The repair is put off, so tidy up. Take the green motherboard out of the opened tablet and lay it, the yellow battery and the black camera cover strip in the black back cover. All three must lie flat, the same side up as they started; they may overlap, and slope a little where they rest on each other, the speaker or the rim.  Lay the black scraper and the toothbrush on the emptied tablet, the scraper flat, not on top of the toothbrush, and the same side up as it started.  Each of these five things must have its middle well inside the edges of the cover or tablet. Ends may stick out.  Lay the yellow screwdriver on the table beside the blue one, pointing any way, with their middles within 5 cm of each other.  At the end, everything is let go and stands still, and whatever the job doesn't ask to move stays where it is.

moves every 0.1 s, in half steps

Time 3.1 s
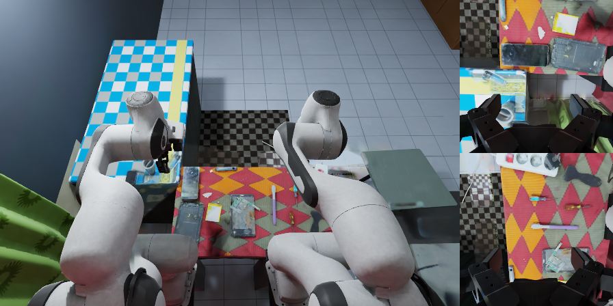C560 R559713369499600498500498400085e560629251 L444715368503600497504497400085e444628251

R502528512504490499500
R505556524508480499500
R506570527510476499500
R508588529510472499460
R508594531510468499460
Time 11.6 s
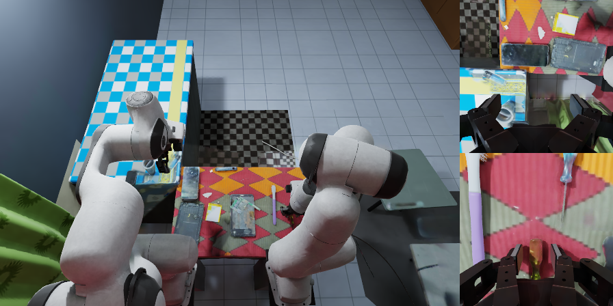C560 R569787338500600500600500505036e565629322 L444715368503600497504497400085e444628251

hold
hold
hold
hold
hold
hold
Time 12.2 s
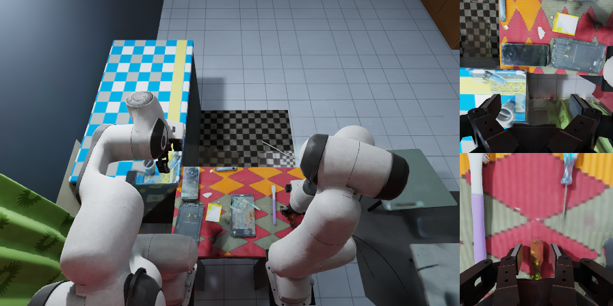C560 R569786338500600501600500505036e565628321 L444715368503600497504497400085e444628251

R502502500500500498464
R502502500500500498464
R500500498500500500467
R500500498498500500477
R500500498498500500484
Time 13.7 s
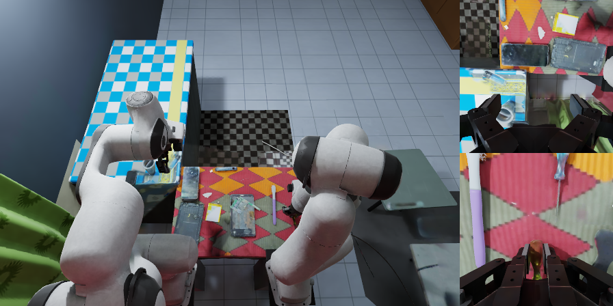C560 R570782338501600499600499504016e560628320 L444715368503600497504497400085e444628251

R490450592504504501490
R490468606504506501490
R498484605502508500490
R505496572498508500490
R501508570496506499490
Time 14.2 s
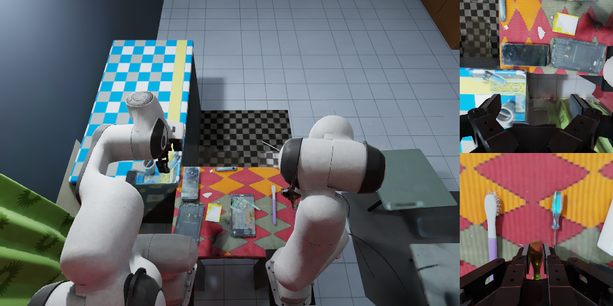C560 R569776355501600502600499501016e553629322 L444715368503600497504497400085e444628251

R499514571496506501490
R498518575496506501490
R499518567496506501490
R499526553496504503490
R497534537
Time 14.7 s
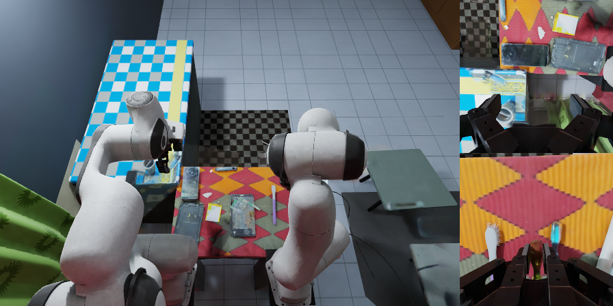C560 R569778367502600502600498498016e548634331 L444715368503600497504497400085e444628251

R497536527
R498534518496502503490
R498530516
R496522515
R493522511e521512519
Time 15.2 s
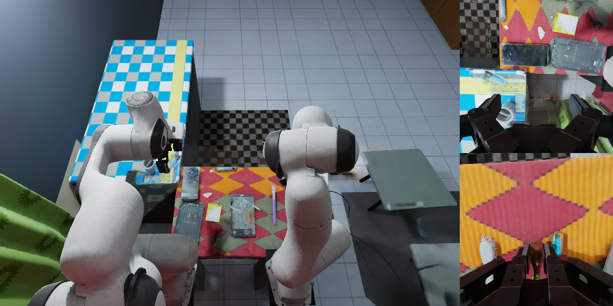C560 R569782369503600500600497496016e547638336 L444715368503600497504497400085e444628251

R495522509501498506490e527510519
R497524506
R503522506
R501520508
R499516510
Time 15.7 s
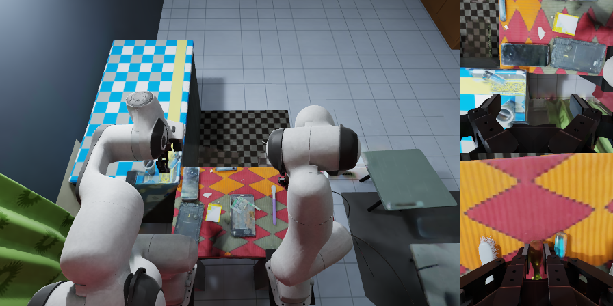C560 R569784369501600499600499495016e549639338 L444715368503600497504497400085e444628251

R499514510
R499512510
R499512510
R499510510
R501508508
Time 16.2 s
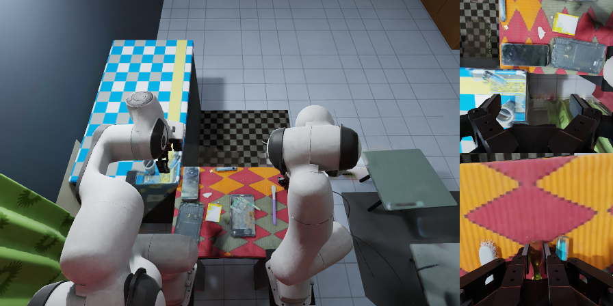C560 R569785370501600500600499495016e550640338 L444715368503600497504497400085e444628251

R502506502
hold
hold
hold
R496500499
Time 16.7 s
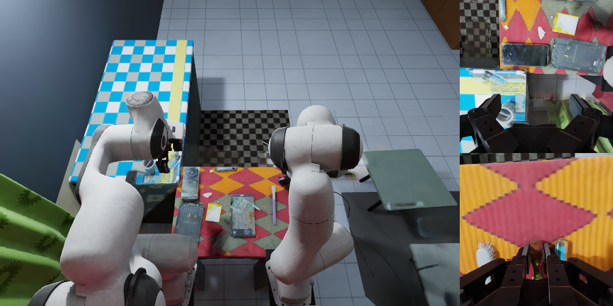C560 R569786370500600501600500496016e551640339 L444715368503600497504497400085e444628251

R498500498
hold
hold
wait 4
R500498500500500500514
R500498500500500500512
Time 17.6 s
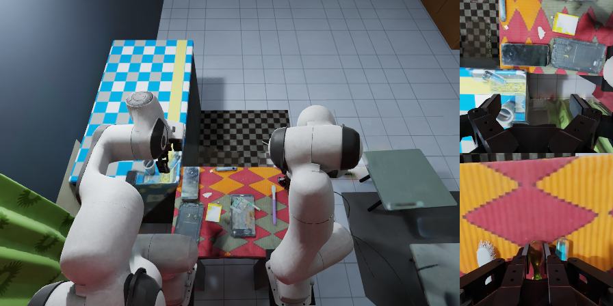C560 R569786370500600500600500496016e551640339 L444715368503600497504497400085e444628251

R500498500500500500512
hold
R500476500
R500454500
R502448469500504500500
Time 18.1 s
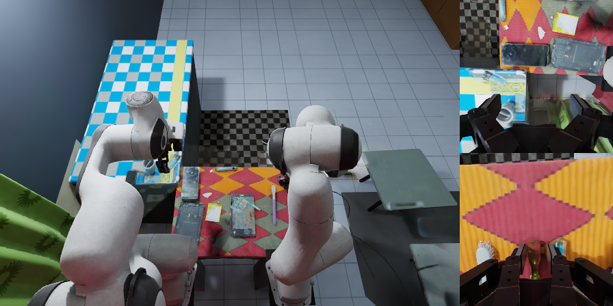C560 R570784370501600501600499497028e550639337 L444715368503600497504497400085e444628251

R502446439498508502500
R501454417498512502500
R510464404501516504514
R519474401503516504514e551450425
R527482402504518501512
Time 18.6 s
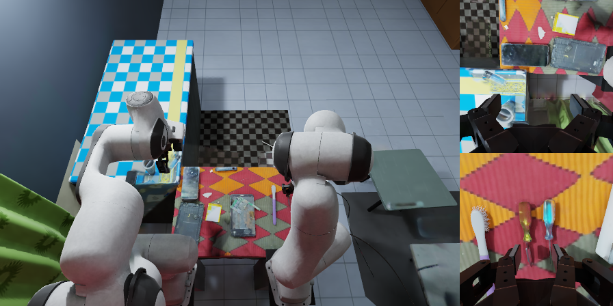C560 R572779356502600498600498491041e552633329 L444715368503600497504497400085e444628251

R521486429504514501500
R528486436504514501500
R537488441504514501500
R552490433504516501500
R544490448504512501500
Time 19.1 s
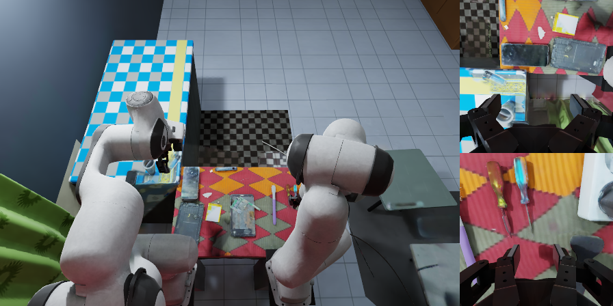C560 R579779342502600498598498483042e559629322 L444715368503600497504497400085e444628251

R552492451506512503500
R553492461506510503500
R560494462506510501500
R558494464506508501500
R547494474504506501500
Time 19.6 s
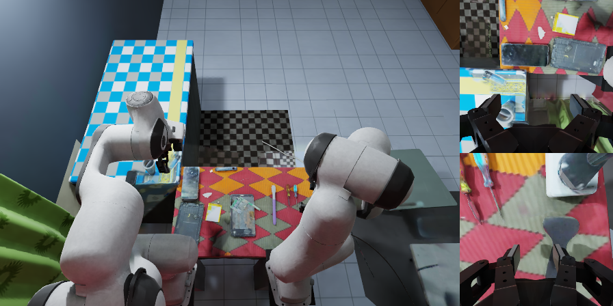C560 R588779334501600498597499476042e566627318 L444715368503600497504497400085e444628251

R538498481e528496484
R531502488504502501500
R525506491
R525510491502504500500
R523512489
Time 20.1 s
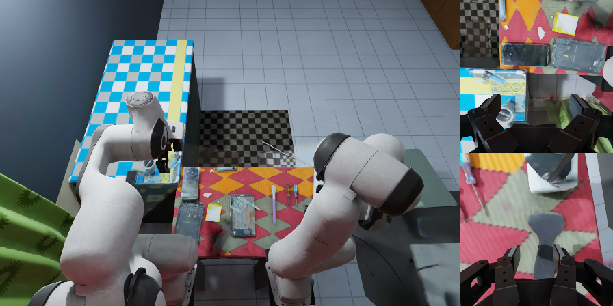C560 R592780332500600500596500474042e571627317 L444715368503600497504497400085e444628251

R521512491
R521512491
R519512491
R513508494
R510506497
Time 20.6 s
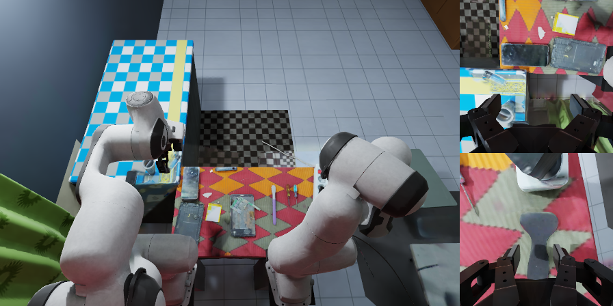C560 R594781331500600501596500473042e573628317 L444715368503600497504497400085e444628251

R508504499
R506504499
R506504499
R508502499
R506502499
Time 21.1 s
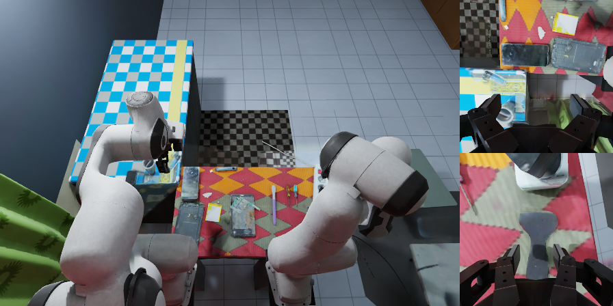C560 R595782330500600500596500473042e574628317 L444715368503600497504497400085e444628251

R506500501
R504500503
R503500504
hold
hold
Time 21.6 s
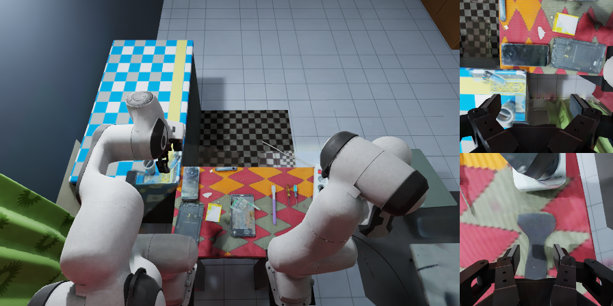C560 R595782331501600500596499473042e574628317 L444715368503600497504497400085e444628252

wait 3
L503522520502510502500
L505546540504520503500
L506554546505524505500
L507572552503530504484
L510578557500534502484
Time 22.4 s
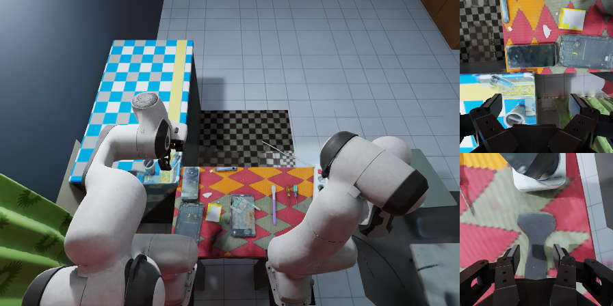C560 R595782331501600500596499473042e574628318 L445721374502600500493500400078e443625258

L510584563500538502487
L507566550498528502500
L507566552498530502500
L508566558500532500500
L509570567502536500500
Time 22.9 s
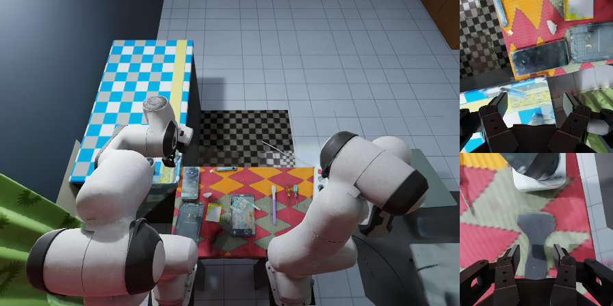C560 R595782331501600500596499473042e574628318 L447733382502600500475500403070e443622273

L507558556500528500500
L511564555500528502500
L516568558500530502500
L519574564500536502500
L515560552500528502500
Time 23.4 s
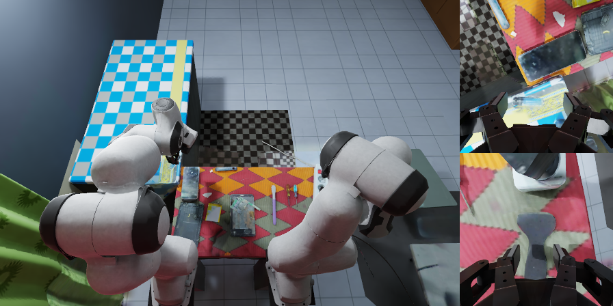C560 R595782331501600500596499473042e574628318 L449745390501600500458501409070e443621288

L519566554501528504500
L524570557503530506500
L528576561505534507500
L523562549503528506500
L530566546503528510500
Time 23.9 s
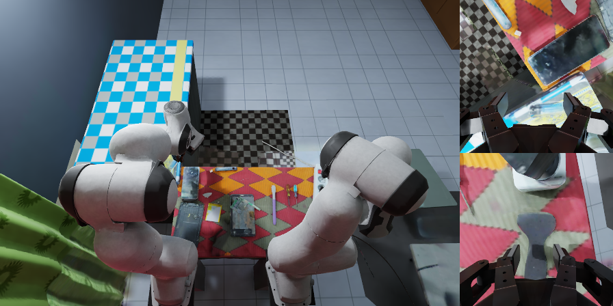C560 R595782331501600500596499473042e574628318 L453756397499600502444501417070e446623304

L538568545506530511500
L549574548508532515500
L541560537508524511500
L552558529510522513500
L560558524512522517500
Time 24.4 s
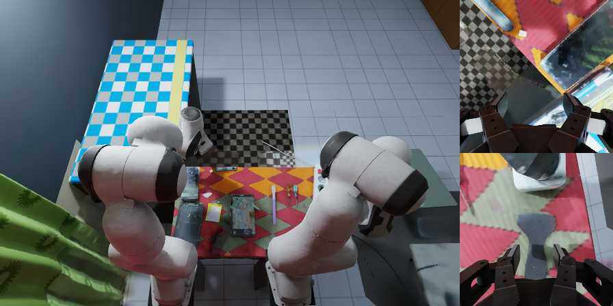C560 R595782331501600500596499473042e574628318 L461767402492599507431499428070e449626315

L565554520515522518500
L577550504517522520500
L582544491521522519500
L575536484520520517500
L572524466522520513500
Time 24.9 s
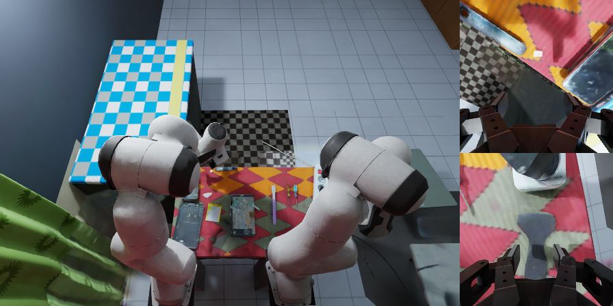C560 R595782331501600500596499473042e574628318 L473774401481597518421496439070e455629320

L566516451523522507500
L563510439523524505500
L555504424520526497500
L547496413517530494500
L535488417513528490500
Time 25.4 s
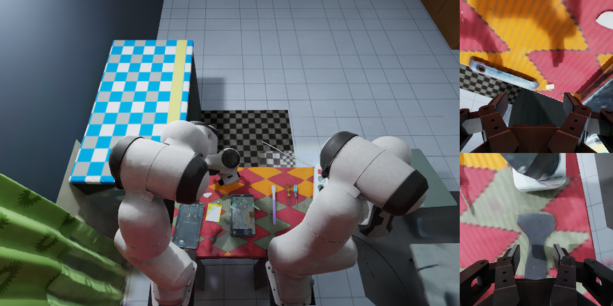C560 R595782331501600500596499473042e574628318 L486778390483592535410501455070e460629318

L524482410510532487500
L518480407508534485500
L510482422506528487500
L505484417500532486500
L504486411498536486500
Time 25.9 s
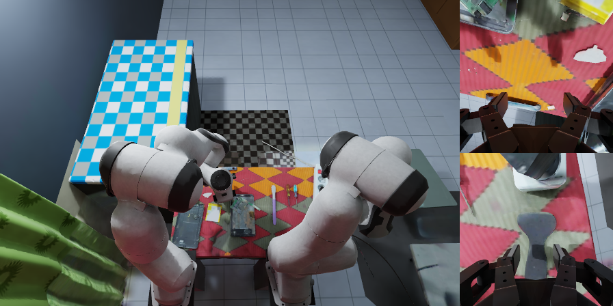C560 R595782331500600500596500473042e574628318 L489777375498591540403508477070e458627313

L501488429498528488500
L494492424492530489500
L492496422487534492500
L492496439489526493500
L488500443484524498500
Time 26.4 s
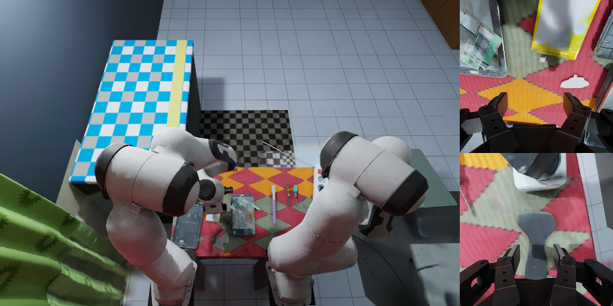C560 R595782331500600500596500473042e574628318 L488778361511594533401512497070e456626311

L489502447480524501500
L488502451480522503500
L486506457477518507500
L487510465475516509500
L490514471475516511500
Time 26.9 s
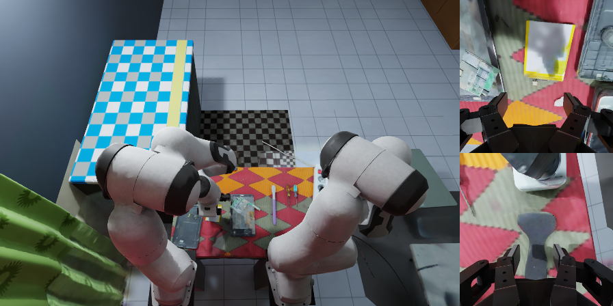C560 R595782331500600500596500473042e574628318 L486778352512597520401511506070e458626312

L493518479478516513500
L494520483478512515500
L492520485478510517500
L492520485476508519500
L492520487476508519500e591540518
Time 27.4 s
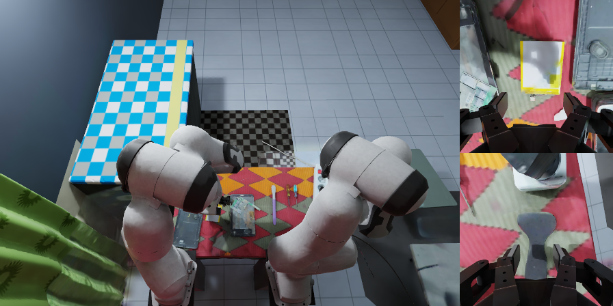C560 R595782331500600500596500473042e574628318 L485779348506600506401505513070e466629315

L493516493484506516500e574532512
L494514501489504511500
L496512503495502507500
L498506502
L498504502
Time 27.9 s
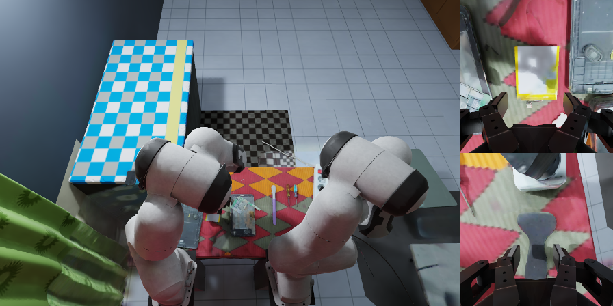C560 R595782331500600500596500473042e574628318 L484781347501600501401501514070e474633316

hold
hold
hold
hold
hold
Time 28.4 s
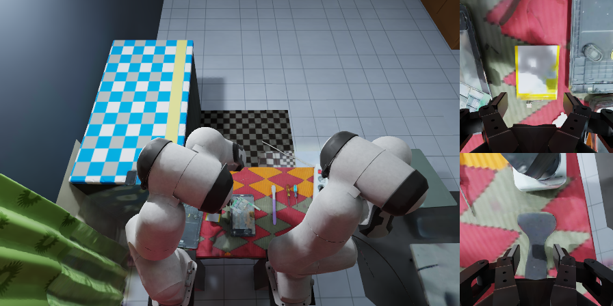C560 R595782331500600500596500473042e574628318 L484781348500600500401500514070e475633317

hold
hold
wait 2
L500508500
L498518500
L496524499
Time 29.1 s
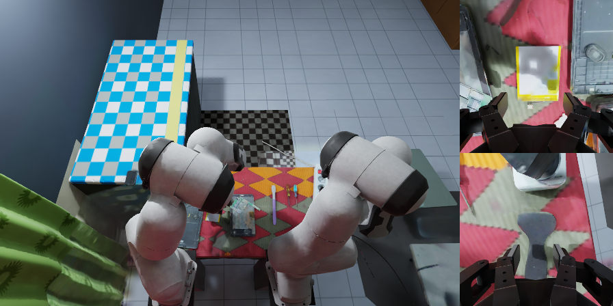C560 R595782331500600500596500473042e574628318 L484782347500600499401501515070e475634317

L494528499
L492530501
L494524501
L496522503
L498522502
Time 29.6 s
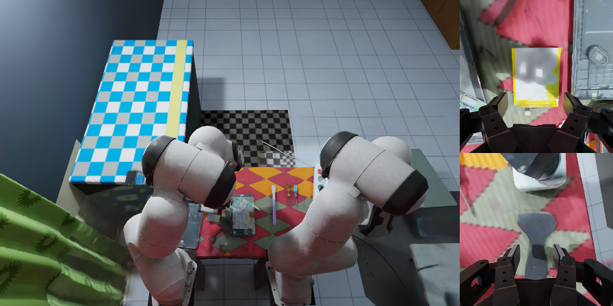C560 R595782331500600500596500473042e574628318 L484786347500600498401500514070e476635320

L498520502
L498518502
L498514502
L498510502
L499506504
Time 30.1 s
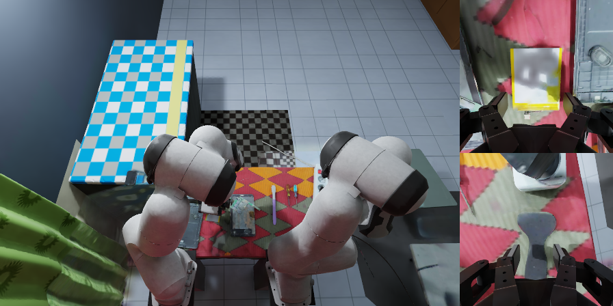C560 R595782331500600500596500473042e574628318 L484787347500600498401500514070e476636321

L499506504
L499506504
L498504502
hold
hold
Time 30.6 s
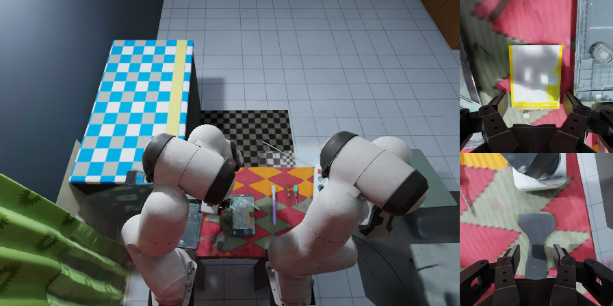C560 R595782331500600500596500473042e574628318 L483788348500600499401500514070e476636322

hold
L499498496
L502498498
hold
hold
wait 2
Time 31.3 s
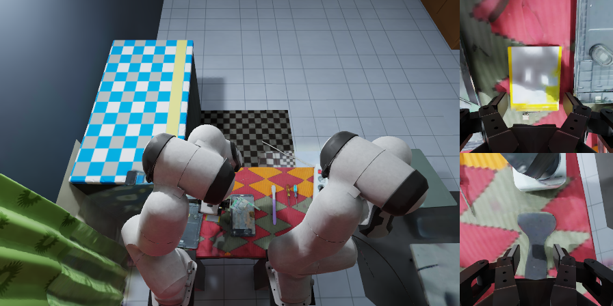C560 R595782331500600500596500473042e574628318 L483789347500600499401500514070e475636322

L502496500502500500460
L502496500502500500460
L502496500500500500460
L502498500500500500460
L500500498500500500460
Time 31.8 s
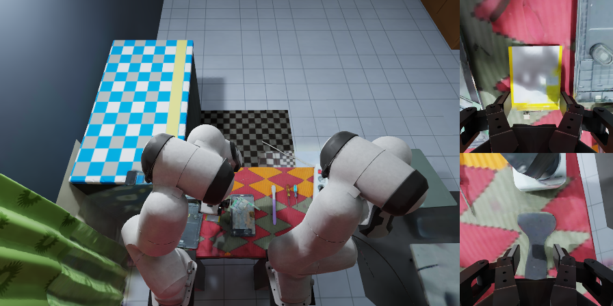C560 R595782331500600500596500473042e574628318 L483788347500600500401500514059e475636322

L500500498500500500460
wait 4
L500484502
L500466502
L478446485
L455432468
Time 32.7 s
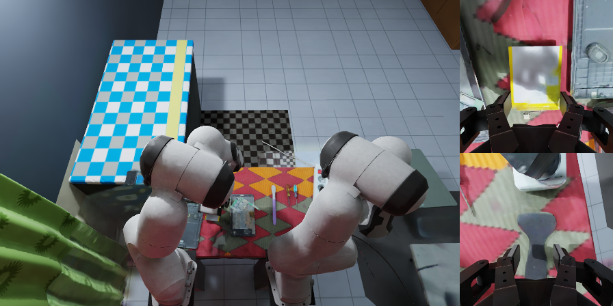C560 R595782331500600500596500473042e574628318 L482785347500600501401500515059e474634319

L433442450498496500490
L422458442
L417474436498494498490
L437484454
L436492458
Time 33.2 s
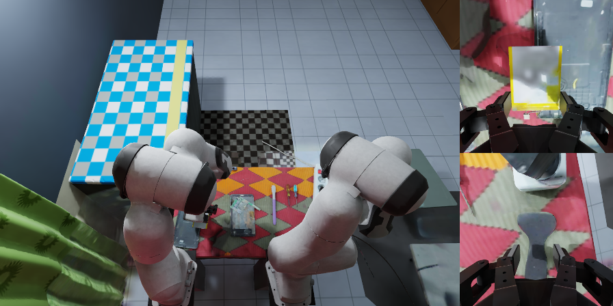C560 R595782331500600500596500473042e574628318 L471779338499600499401500513059e465628312

L438496462502496498490
L434498462
L437498466e455486482
L448506475502496498490e462490491
L459512483
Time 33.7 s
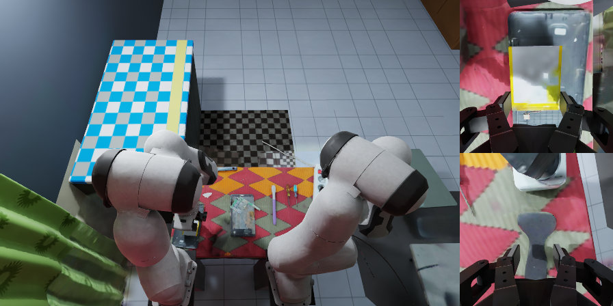C560 R595782331500600500596500473042e574628318 L460780330500600499401500511059e457625310

L472518488
L475518491
L475516495
L480512499
L486512502
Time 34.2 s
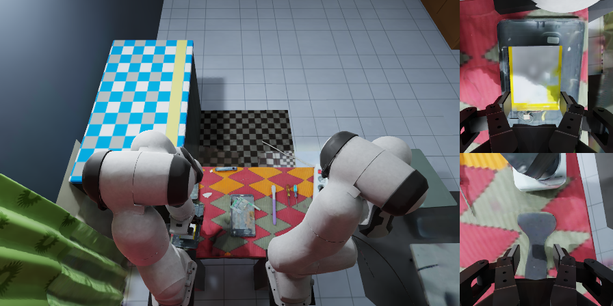C560 R595782331500600500596500473042e574628318 L457783328501600500401501511059e452625312

L491516505
L493518505
L491518505
L488514502
L488510502
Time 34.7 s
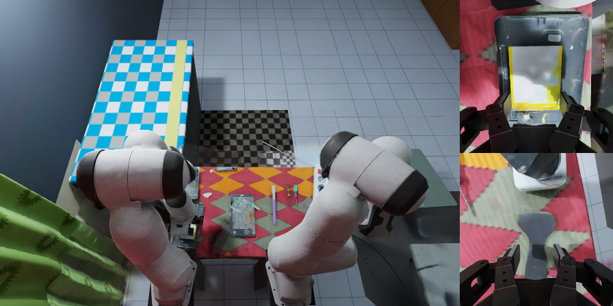C560 R595782331500600500596500473042e574628318 L457785328501600501401501511059e449626313

L490506501
L492506503
L494506503
L494506503
L492504501
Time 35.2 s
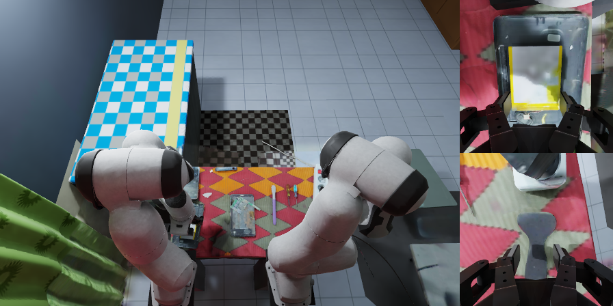C560 R595782331500600500596500473042e574628318 L457785328501600501401501511059e448626314

L492504501
L494504501
L496502503
L499500504
L501500506
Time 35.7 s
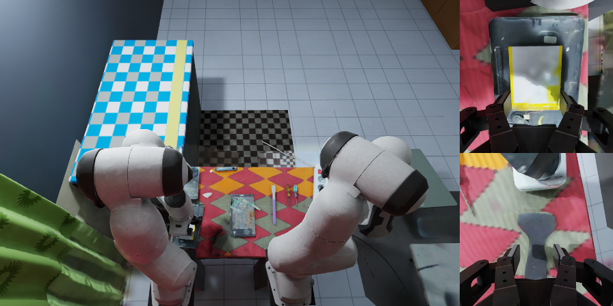C560 R595782331500600500596500473042e574628318 L456786328500600500401500511059e449626315

L503498504
hold
L504498499
L504498497
L504498497
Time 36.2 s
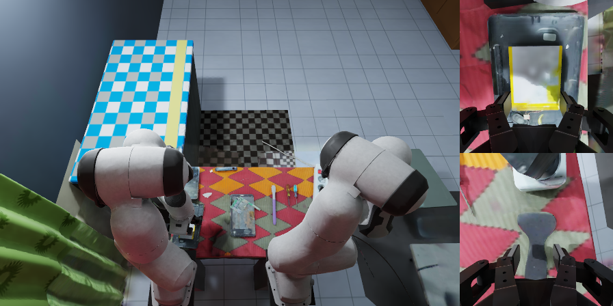C560 R595782331500600500596500473042e574628318 L456786329500600500401500511059e449626315

hold
hold
hold
hold
hold
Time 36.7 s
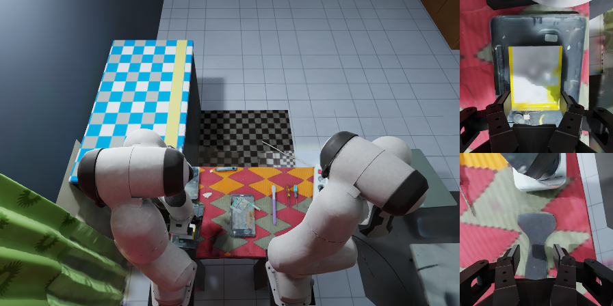C560 R595782331500600500596500473042e574628318 L456786328501600500401501511059e449626315

L498500500500498500514
L498500500500500500512
L498500500500500500512
L498500500500500500506
L500478500
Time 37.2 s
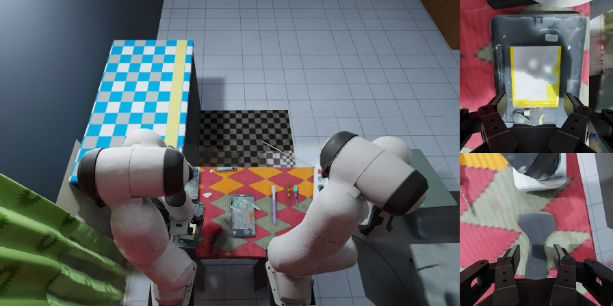C560 R595782331500600500596500473042e574628318 L456786328501600500401501510071e449626315

L500458500498500502500
L530456512498508502500e559492460
L564460528502514502500e571496460
L588466539504520501500e574500466
L601478543504522499500
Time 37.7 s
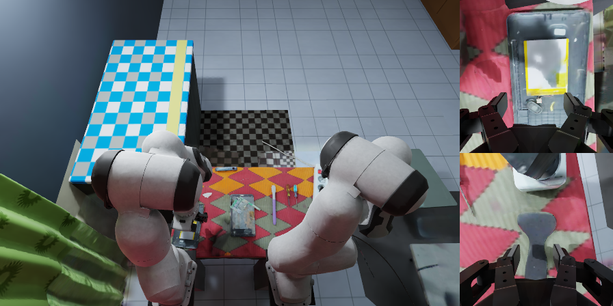C560 R595782331500600500596500473042e574628318 L463780331501600499401501516070e458626310

L596490542502522502500
L584498541500520502500
L559504531500514502500
L562506528498514502500
L568508527498516502500
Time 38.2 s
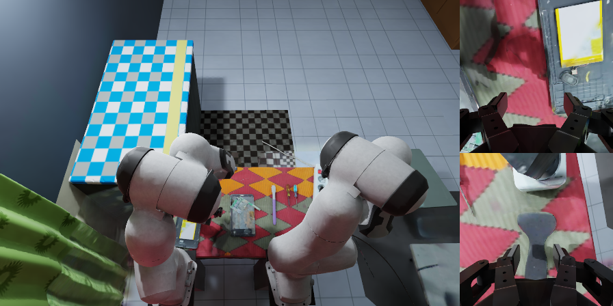C560 R595782331500600500596500473042e574628318 L477778338501600500404501527070e469628309

L585506531498520502500
L568508525500516502500
L572510527500518502500
L574510529498518502500
L585510533498520502500
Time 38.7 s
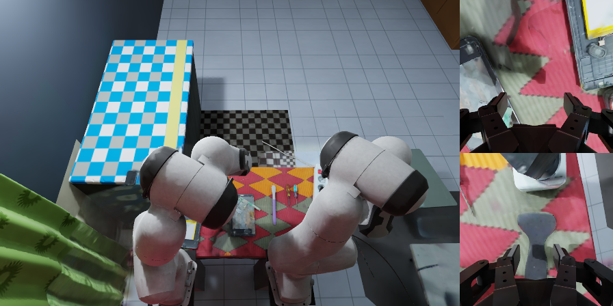C560 R595782331500600500596500473042e574628318 L490778343501600500407501537070e478632309

L566510526498516502500
L570512527500516502500
L568512525500516502500
L568512525498514500500
L566510524498514500500
